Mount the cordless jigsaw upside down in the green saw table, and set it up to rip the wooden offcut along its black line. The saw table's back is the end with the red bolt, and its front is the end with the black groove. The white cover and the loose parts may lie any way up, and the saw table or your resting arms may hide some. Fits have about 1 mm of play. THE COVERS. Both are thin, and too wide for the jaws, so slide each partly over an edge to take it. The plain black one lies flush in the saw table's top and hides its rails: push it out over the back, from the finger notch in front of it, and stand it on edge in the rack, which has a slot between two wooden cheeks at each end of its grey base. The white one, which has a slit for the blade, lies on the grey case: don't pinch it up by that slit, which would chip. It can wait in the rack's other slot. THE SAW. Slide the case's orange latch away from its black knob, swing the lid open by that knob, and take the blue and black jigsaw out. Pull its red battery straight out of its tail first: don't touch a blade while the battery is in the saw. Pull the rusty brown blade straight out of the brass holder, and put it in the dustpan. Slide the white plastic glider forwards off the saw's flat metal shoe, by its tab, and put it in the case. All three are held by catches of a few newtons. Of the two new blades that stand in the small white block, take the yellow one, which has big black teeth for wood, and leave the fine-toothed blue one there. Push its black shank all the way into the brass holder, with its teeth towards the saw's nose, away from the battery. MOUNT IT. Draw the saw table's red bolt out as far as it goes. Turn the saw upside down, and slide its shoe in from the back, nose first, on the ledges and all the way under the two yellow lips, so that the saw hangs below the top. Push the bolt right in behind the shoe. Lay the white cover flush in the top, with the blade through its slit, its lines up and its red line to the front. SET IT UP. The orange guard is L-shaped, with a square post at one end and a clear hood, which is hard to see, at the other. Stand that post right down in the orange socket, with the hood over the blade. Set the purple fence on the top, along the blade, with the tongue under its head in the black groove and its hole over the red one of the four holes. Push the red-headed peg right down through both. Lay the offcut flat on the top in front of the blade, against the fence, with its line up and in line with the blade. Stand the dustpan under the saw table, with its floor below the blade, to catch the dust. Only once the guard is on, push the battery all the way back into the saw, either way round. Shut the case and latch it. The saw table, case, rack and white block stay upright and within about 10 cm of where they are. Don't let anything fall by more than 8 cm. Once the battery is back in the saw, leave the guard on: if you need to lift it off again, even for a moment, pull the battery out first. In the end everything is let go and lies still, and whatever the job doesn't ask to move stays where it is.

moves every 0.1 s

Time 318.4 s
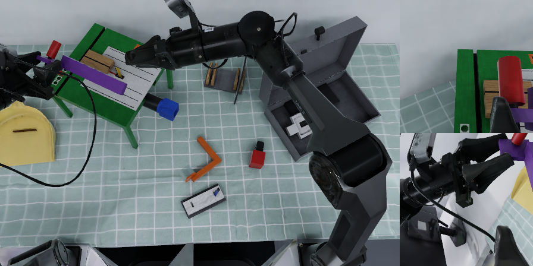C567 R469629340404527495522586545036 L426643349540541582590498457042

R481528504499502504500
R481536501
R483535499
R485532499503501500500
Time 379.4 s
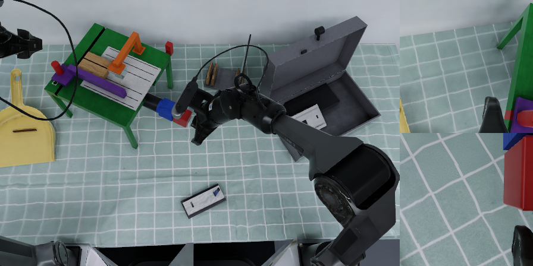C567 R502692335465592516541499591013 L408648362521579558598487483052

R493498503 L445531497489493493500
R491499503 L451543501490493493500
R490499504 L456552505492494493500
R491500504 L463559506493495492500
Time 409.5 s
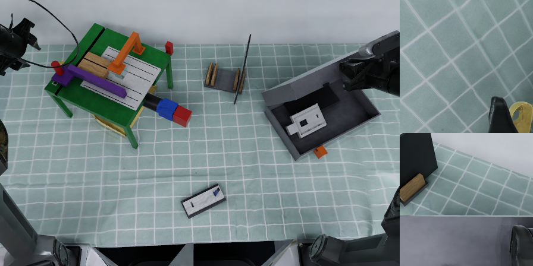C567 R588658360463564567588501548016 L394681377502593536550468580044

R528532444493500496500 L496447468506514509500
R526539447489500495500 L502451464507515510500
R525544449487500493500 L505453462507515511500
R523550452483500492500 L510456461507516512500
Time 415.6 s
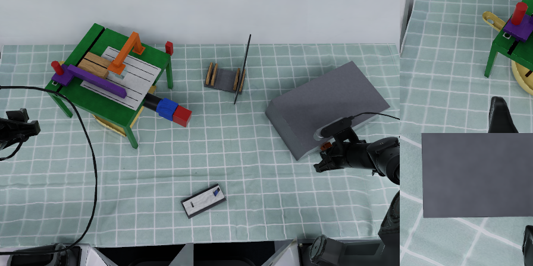C567 R589706320485594530588499547000 L415638315488570570599502515044

R510495507
R506496505
R505496504
R503487498501499500500
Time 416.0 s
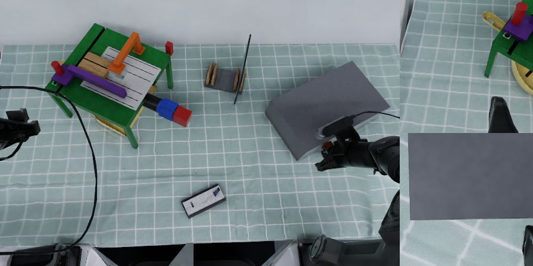C567 R590705320485594530588499547000 L415638315488570570599502515044

R501477493500499500500
R499470488500499500500
R495469483498499501500
R495479486
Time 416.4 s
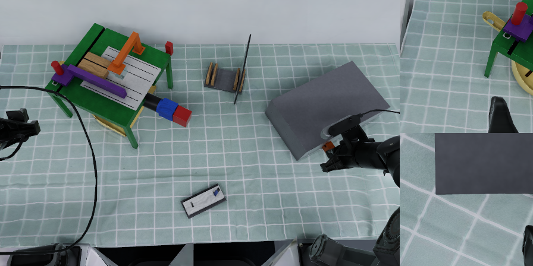C567 R589698318484594530588499547000 L415638315488570570599502515044

R497488492
R500494496
R501496499
R501496499
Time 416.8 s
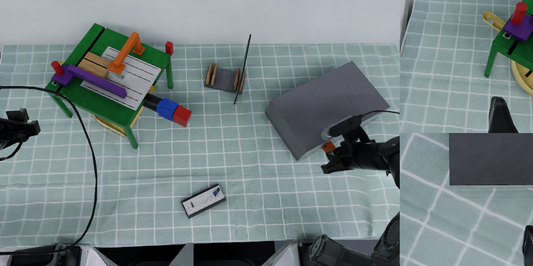C567 R589696316483594529588501547000 L415638315488570570599502515044

R501496500
R501497500
R500498499
hold
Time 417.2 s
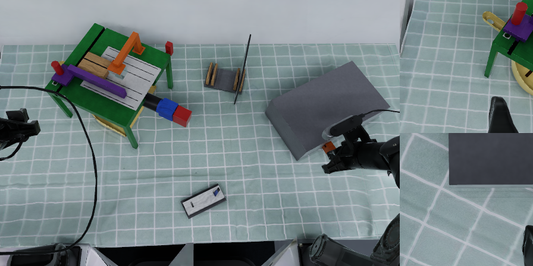C567 R589695316484594529588501548000 L415638315488570570599502515044

hold
hold
hold
R502489497
R503479494
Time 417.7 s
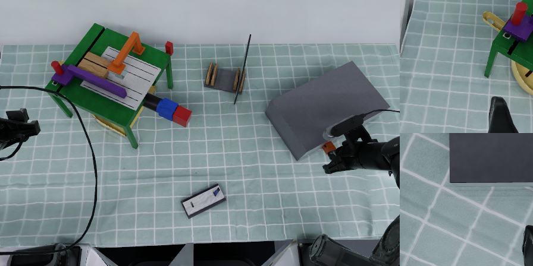C567 R589694315484594529588500548000 L415638315488570570599502515044

R500462501503506498540
R496451508506511496540
R492439514511518496540
R488432515514522496529
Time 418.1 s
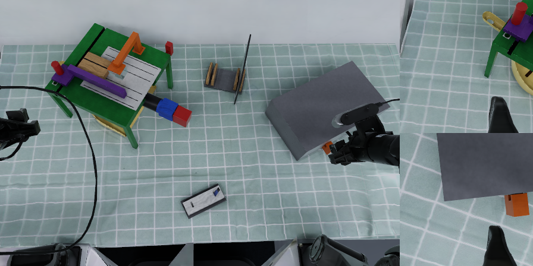C567 R589680317491593537592494538045 L415638315488570570599502515044

R486428511517524499515
R486427507519525502505
R486429501521524505500
R487431496522522507500
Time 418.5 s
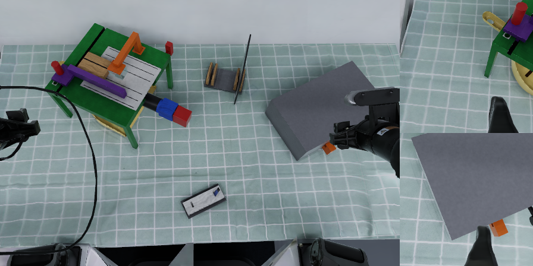C567 R584656320503583555599489511060 L415638315488570570599502515044

R490443493519518508500
R492454493516514508500
R495474496509508505500
R497487499505503503500
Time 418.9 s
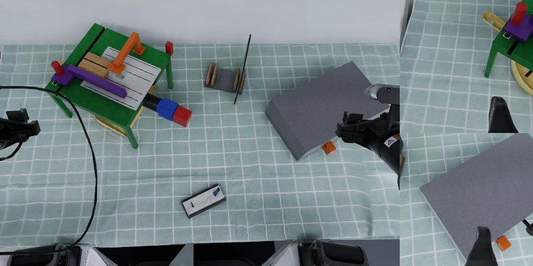C567 R582639317508572569599498490060 L415638315488570570599502515044

R498496501
R498497502
R498498502
R498498503
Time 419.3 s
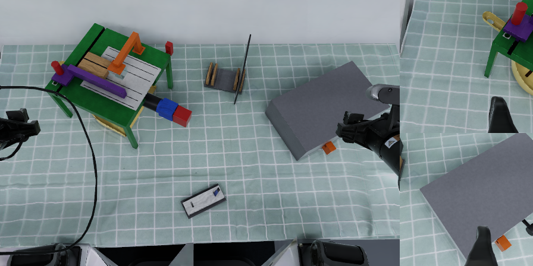C567 R582639317508572569599498490060 L415638315488570570599502515044

R498498502
R499498502
R499498502
R500498502
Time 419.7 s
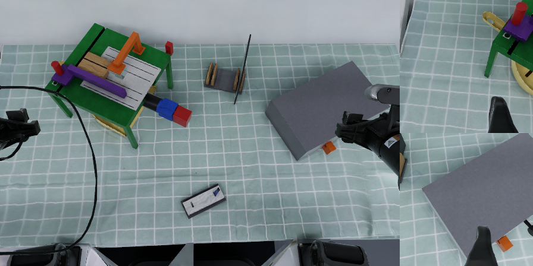C567 R581639317507572569600498491060 L415638315488570570599502515044

R500498502
hold
hold
hold
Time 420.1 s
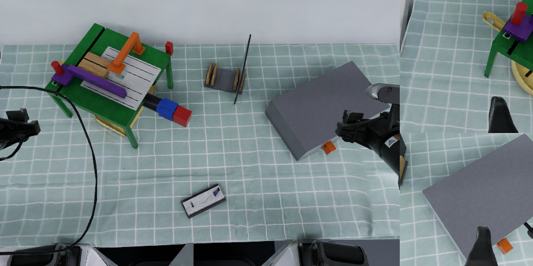C567 R581638317507571570600498491060 L415638315488570570599502515044

hold
hold
hold
hold
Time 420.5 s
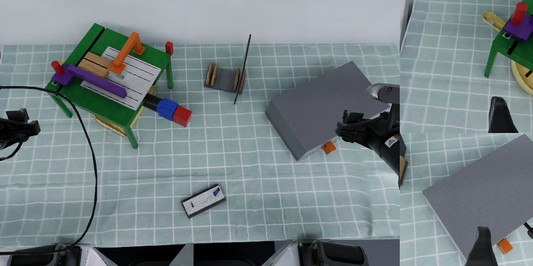C567 R581638317507571570600498491060 L415638315488570570599502515044

hold
hold
hold
hold
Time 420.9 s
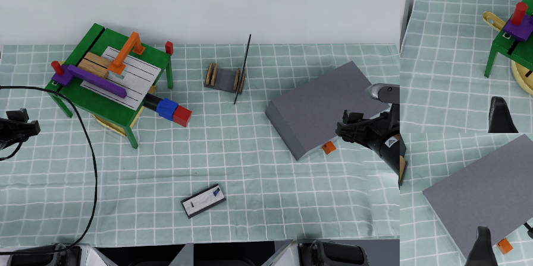C567 R581638317507571570600498491060 L415638315488570570599502515044

hold
hold
hold
hold
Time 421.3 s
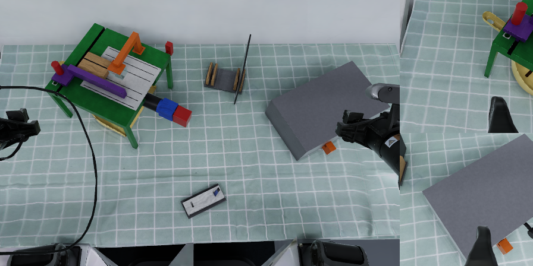C567 R581638317507571570600498491060 L415638315488570570599502515044

done
